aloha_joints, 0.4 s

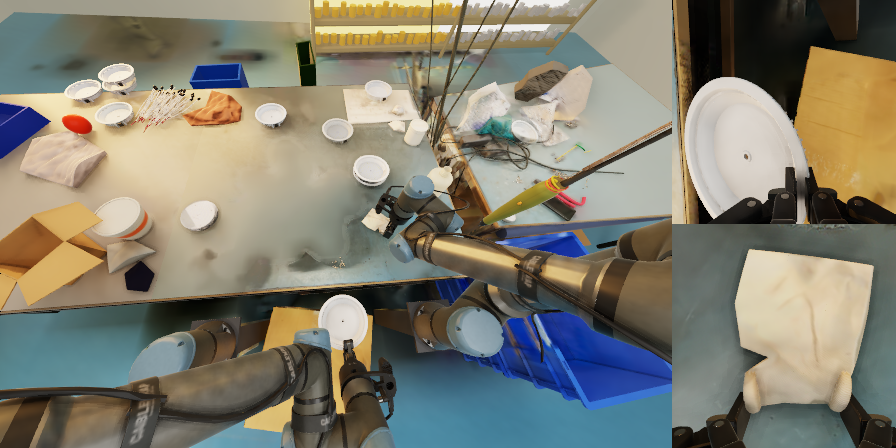R joints -56 -95 -137 -39 90 -22, 384 -290 7, 0 0 -100, 83 -56 0, 75. L joints -180 -101 -126 -46 113 -4, -32 -56 49, 37 1 -93, -93 -6 -37, 9. Camera 89 7 757, 40 -8 -91, -8 -100 5
[-3.140, -1.756, -2.195, -0.801, 1.964, -0.074, 0.11, -0.984, -1.663, -2.396, -0.679, 1.575, -0.389, 0.86]

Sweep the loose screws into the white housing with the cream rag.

[-3.140, -1.797, -2.210, -0.749, 1.964, -0.074, 0.00, -0.956, -1.704, -2.349, -0.685, 1.575, -0.385, 0.86]
